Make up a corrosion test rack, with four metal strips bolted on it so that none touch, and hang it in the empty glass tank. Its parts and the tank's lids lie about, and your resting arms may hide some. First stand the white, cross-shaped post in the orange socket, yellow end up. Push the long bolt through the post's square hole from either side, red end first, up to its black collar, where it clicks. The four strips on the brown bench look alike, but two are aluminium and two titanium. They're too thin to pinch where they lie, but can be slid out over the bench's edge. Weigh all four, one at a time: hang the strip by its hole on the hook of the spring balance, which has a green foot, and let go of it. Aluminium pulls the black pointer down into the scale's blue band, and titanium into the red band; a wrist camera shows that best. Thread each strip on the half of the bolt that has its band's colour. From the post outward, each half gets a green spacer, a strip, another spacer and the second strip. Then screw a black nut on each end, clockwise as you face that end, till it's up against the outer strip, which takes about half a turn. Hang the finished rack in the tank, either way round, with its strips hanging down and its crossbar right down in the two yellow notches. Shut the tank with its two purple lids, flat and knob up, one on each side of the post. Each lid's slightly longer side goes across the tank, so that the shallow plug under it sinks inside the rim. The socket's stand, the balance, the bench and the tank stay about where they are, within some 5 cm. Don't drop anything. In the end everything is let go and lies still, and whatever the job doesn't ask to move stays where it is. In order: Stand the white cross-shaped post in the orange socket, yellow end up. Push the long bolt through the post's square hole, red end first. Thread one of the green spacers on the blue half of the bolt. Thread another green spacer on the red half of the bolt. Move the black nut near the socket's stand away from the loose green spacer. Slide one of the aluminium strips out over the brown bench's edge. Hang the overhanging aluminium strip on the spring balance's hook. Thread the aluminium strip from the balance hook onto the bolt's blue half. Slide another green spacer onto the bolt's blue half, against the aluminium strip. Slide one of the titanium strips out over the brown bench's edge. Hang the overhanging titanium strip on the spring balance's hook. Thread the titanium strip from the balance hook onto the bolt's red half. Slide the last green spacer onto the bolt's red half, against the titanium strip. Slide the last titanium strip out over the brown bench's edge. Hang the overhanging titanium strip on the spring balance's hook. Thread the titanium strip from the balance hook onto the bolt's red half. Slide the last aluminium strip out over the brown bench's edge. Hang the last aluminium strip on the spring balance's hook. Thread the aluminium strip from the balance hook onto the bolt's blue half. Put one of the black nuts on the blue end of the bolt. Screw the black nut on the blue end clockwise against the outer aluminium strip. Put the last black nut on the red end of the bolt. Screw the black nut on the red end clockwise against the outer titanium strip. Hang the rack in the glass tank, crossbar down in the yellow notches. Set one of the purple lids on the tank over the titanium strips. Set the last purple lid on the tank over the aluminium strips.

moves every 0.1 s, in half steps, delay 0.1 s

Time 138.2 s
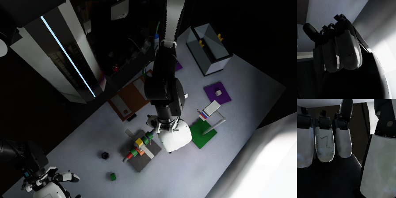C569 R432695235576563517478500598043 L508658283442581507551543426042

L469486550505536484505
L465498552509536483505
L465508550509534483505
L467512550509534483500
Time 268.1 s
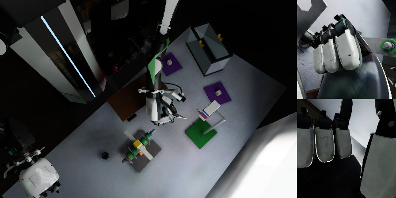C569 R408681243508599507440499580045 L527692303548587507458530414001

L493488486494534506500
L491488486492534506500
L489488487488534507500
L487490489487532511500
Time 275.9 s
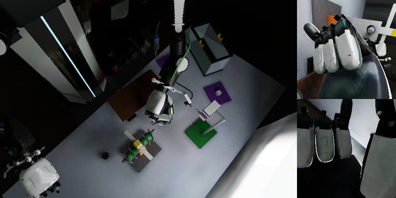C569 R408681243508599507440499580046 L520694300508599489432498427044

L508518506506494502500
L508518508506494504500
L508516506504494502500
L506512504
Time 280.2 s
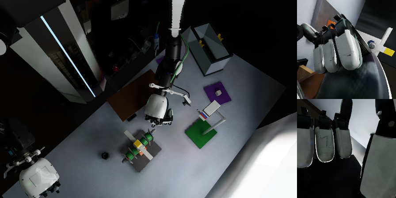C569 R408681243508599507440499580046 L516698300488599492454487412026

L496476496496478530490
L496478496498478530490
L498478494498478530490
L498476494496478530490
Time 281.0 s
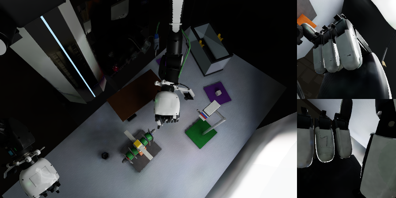C569 R408681243508599507440499580046 L514689298451584478494471404026

L498476494496478530490
L498474492494478530490
L500476494494480530490
L500476494496480530490
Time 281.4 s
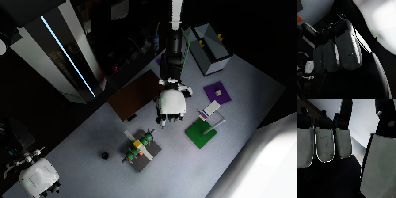C569 R408681243508599507440499580046 L513684296438571467516470406026

L500476494496478530490
L500474494494478530490
L500474492494480530490
L500476494494480530490
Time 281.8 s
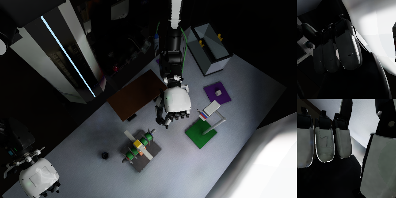C569 R408681243508599507440499580046 L513679295430554454536472411026

L500474492494480530490
L500474492494480532490
L499476490494480532490
L501478488494482532490
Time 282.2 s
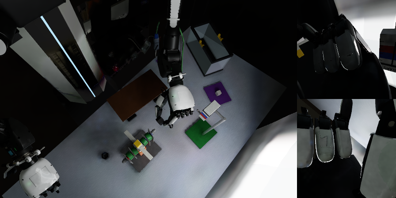C569 R408681243508599507440499580046 L514674293427533440557481420026

L499480484496484534490
L499484482496486534490
L493488480497492524490
L489498483501498510490
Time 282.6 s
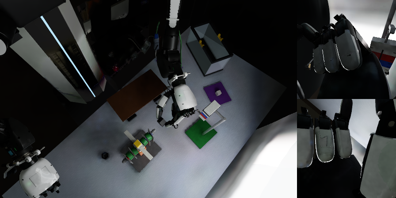C569 R408681243508599507440499580046 L514670290428516432567492426026

L487498485500500506490
L487498485498498508490
L489498485498498508490
L487500485500500506490
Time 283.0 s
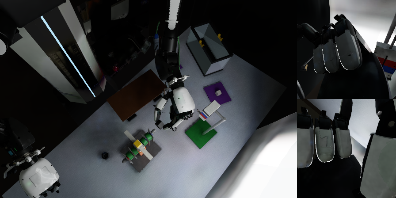C569 R408681243508599507440499580046 L512670288428513432568495427026

L491500490
L498500494
hold
hold
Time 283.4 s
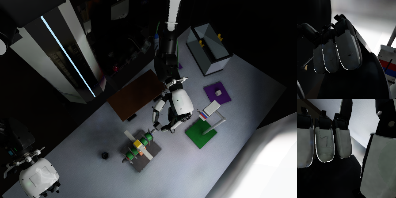C569 R408681243508599507440499580046 L510670287428512432568497427026

L498500494
L496500492
L493500490502500506490
L491500490509498512490
L491500490517498515490
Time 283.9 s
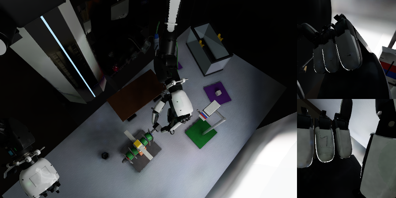C569 R408681243508599507440499580046 L510670286428511432569500427026

L490496493519500521490
L488494493521502525490
L492496492523500523490
L494494492521500521490
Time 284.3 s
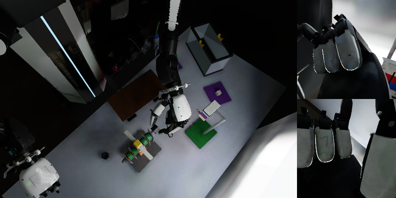C569 R408681243508599507440499580046 L508671285427512433568520430026

L491492490517500521490
L489494489509500516490
L487494487500500508490
L485498489
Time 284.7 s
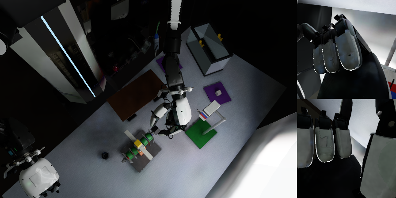C569 R408681243508599507440499580046 L507670283426511433566534433026

L489500491
L491500490
L487500491
L483498489
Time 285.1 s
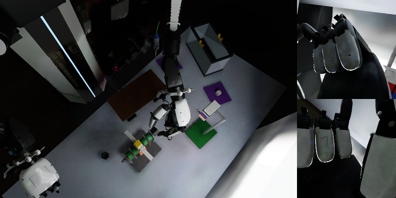C569 R408681243508599507440499580046 L507670282427512433567534433026

L500500500500500500490
hold
hold
hold
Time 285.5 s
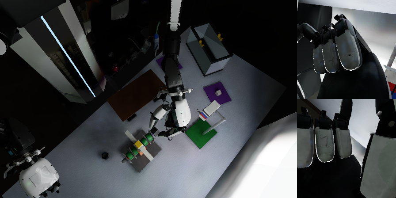C569 R408681243508599507440499580046 L507670282427512433567534433026

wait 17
L494498500498504500490
L492498500494508500490
L492500500490508497490
L492502500487504491490
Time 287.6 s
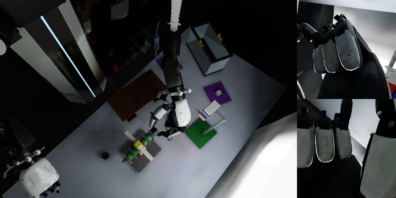C569 R408681243508599507440499580046 L507670282425510434565531431026

L492502498485502483490
L492502500481502481490
L492502500473502476490
L492502498468504470490
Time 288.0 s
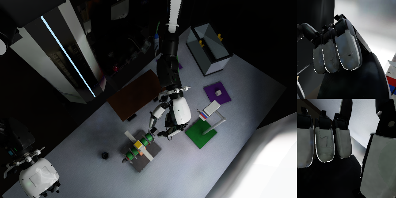C569 R408681243508599507440499580046 L507670282426510434567511427026

L492502498466502468490
L492502498464502468490
L492502498462502466490
L492504498460502466490
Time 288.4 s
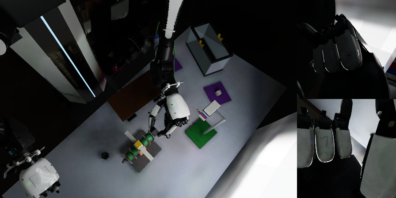C569 R408681243508599507440499580046 L507670282428511432565477427026

L492504498458502466490
L492504498458504464490
L494504496460504464490
L494506496460502464490
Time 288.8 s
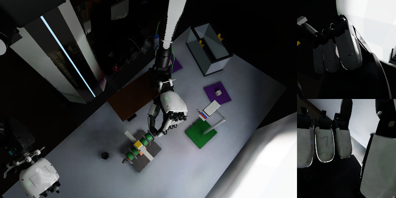C569 R408681243508599507440499580046 L506670282429510430553442438026

L494504496475500479536
L494504498492502494536
L494502498498502498528
L504500500500498498516
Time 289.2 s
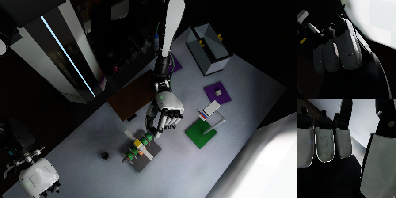C569 R408681243508599507440499580046 L504670282428508431546431444046

L506500500500498498510
L508498502500498498508
L506498502500500498506
L504498500500500498505
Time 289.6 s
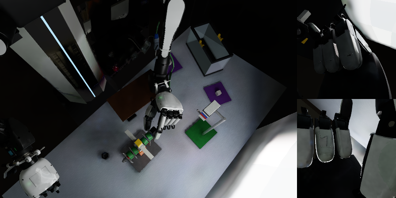C569 R408681243508599507440499580046 L504670281428508431547432444051

L504500500500498500505
L502500500500500500505
L506498502500498500505
L512498503500496500505
L512498503500496500505
L506498502523498521505
L500498500549498543500
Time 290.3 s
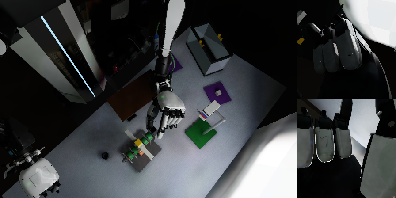C569 R408681243508599507440499580046 L507671282430509429551437442052

L496492502557500551500
L496488504555500549500
L500490506551500545500
L498490506549500545500
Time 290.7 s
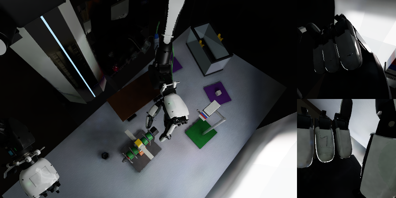C569 R408681243508599507440499580046 L507671281428511431566478428052

L498492504544500542500
L494492502540502538500
L494492500530502530500
L494490498522500527500
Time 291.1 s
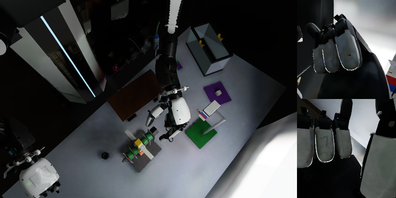C569 R408681243508599507440499580046 L506671282426512434567519428052

L500492498517498519500
L500490496513498517500
L498492496507500512500
L498492496500500506500
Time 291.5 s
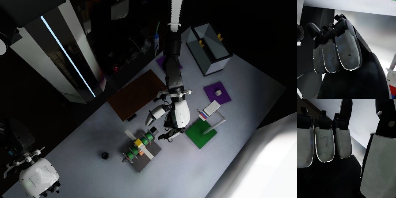C569 R408681243508599507440499580046 L506670282425511435564537432052

L498496498
L498498498
L498498498
hold
L498502498494498502500
L498504500490498505500
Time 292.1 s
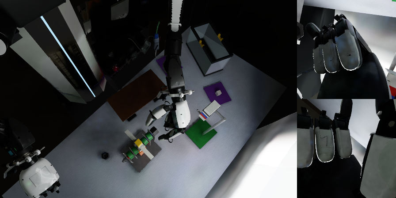C569 R408681243508599507440499580046 L506668281425506434563536432052

L500514506496502498476
L500514506502502496476
L500506502502500498484
L500502500500500500494
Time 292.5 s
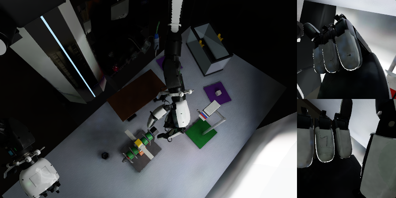C569 R408681243508599507440499580046 L506670282425506434563534431034

hold
hold
hold
L500502500500500500484
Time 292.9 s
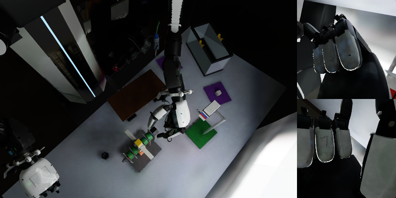C569 R408681243508599507440499580046 L506670282425506434563534430033

L500502500500500500484
L500500500500500500489
L500500500500500500492
L500500500500500500492
